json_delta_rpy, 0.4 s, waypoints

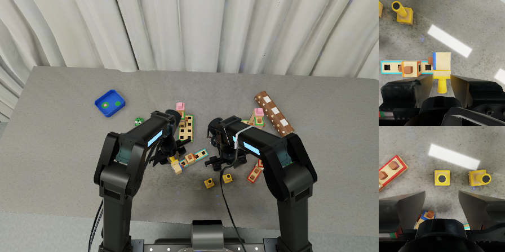R 283 -100 71, -26 -7 -96, -25 97 0, 53. L 318 105 75, -21 -11 -97, -47 88 0, 31. Camera 55 30 936, 43 1 -90, -1 -100 -2

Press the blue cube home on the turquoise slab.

{"right": {"position": {"x": -0.2, "y": -0.1, "z": -0.1}, "rotation": {"roll": 0.0, "pitch": 0.0, "yaw": -0.1}, "grip": 0.63}, "left": {"position": {"x": 11.6, "y": 5.1, "z": -0.8}, "rotation": {"roll": 0.0, "pitch": -1.8, "yaw": 0.0}, "grip": 0.03}}
